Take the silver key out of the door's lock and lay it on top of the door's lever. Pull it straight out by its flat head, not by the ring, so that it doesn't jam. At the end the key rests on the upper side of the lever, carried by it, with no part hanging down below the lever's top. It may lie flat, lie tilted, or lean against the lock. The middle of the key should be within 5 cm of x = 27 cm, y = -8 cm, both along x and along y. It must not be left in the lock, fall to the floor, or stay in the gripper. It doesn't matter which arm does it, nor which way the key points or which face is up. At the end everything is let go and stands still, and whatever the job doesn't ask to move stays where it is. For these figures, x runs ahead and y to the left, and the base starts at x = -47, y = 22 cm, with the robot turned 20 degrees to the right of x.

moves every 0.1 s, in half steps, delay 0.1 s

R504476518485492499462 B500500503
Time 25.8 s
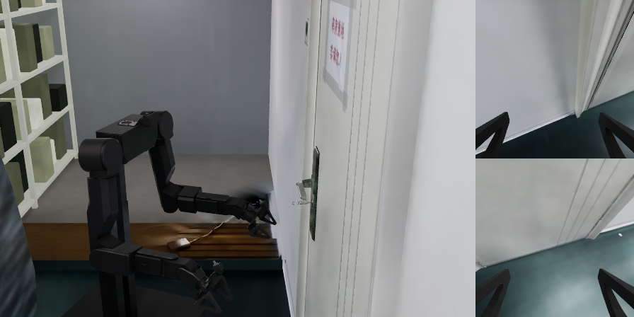C520 R490764622575553462464485408099e378740659 L538764755582553479467516407099e430740800

R509454535471484498462 L505494496
R521418567459474492475 L505494496
R520400576446470492495 L502496499
R522396588444468493500 L502496499
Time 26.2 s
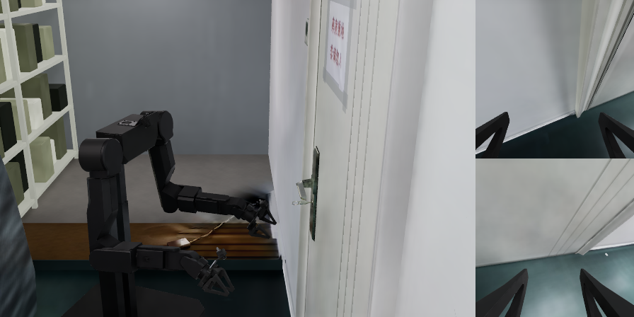C520 R494753630581543459474463411059e379740658 L538764756582553480467516407099e429740801

R528392588444466493500 L504496499
R535392587444466493500
R541388581443466491500
R555378580445466489500
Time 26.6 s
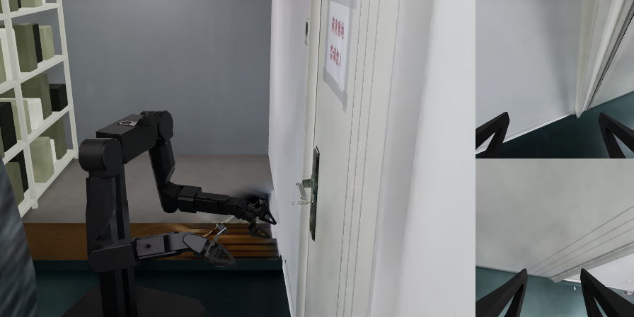C520 R500736648590526465493429430059e381737652 L538764756582553480467516407099e429740801

R558382576443468489500
R564392574443468489500
R568398573443466491500
R578408565446468492500
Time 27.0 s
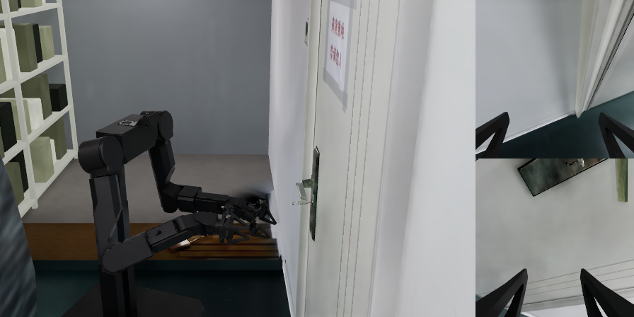C520 R512715664598509480501407463059e397731642 L538764756582553480467516407099e429740801

R584414559448472492500
R590438546458478496500
R593458538470484499500
R586476526485494499500
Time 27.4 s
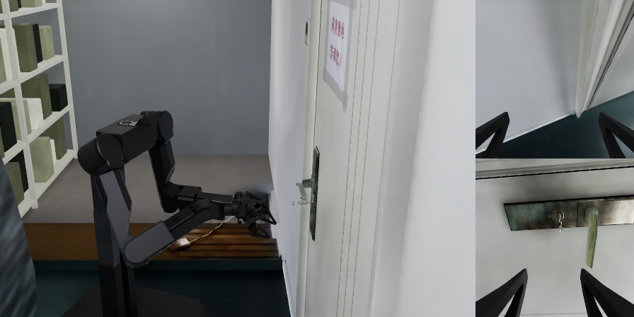C520 R525699675600500496500400494059e415720635 L538764756582553480467516407099e429740801

R581484529
R560496523
R547498510
R525500504
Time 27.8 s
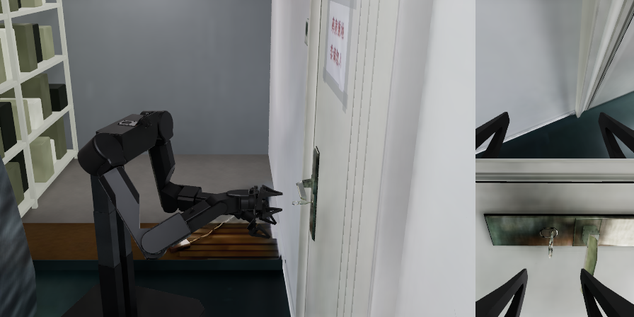C520 R541695679600500499500400501059e429713639 L538764756582553480467516407099e429740801

R512500504
R505500507
R503498508
R502498506
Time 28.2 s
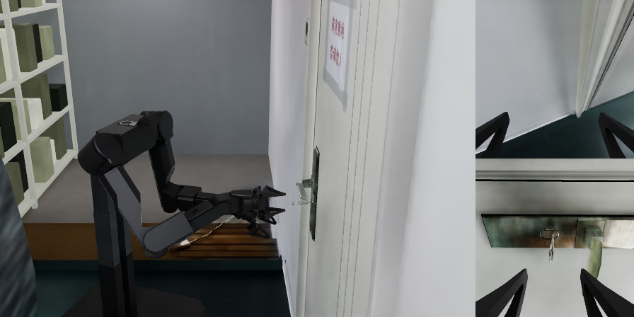C520 R543695679600500499500400501059e431712640 L538764756582553480467516407099e429740801

R501496504
hold
hold
hold
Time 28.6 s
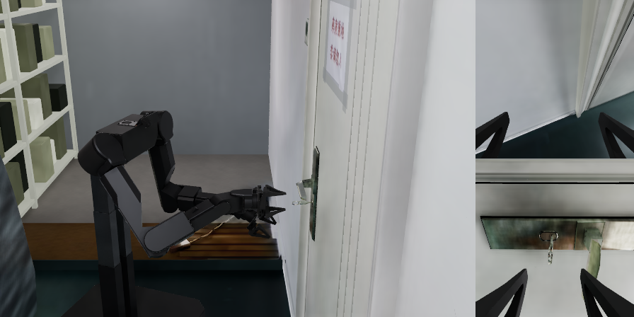C520 R543695679600500499500400501059e431712640 L538764756582553480467516407099e429740801

hold
hold
R520506501500500500481
R537510501500500500481
R532510501501502502489
